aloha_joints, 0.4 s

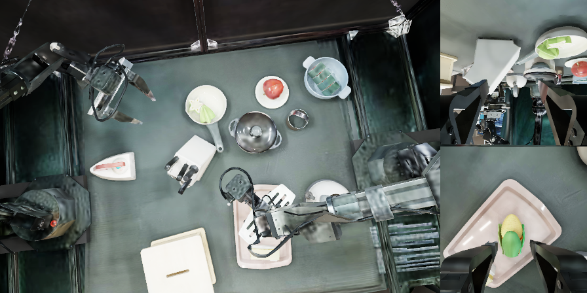R joints 9 11 18 0 60 60, -69 -96 74, 0 -1 -100, 64 -77 1, 44. L joints 64 11 24 -56 77 121, 224 166 138, -48 -67 -56, 82 -57 -3, 62. Camera 12 0 820, 14 -1 -99, -13 -99 -1
[1.116, 0.195, 0.415, -0.975, 1.340, 2.119, 0.99, 0.155, 0.197, 0.314, 0.003, 1.046, 1.055, 0.70]

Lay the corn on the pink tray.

[1.116, 0.195, 0.415, -0.975, 1.340, 2.119, 0.99, 0.068, -0.001, 0.335, 0.006, 1.213, 0.969, 0.93]
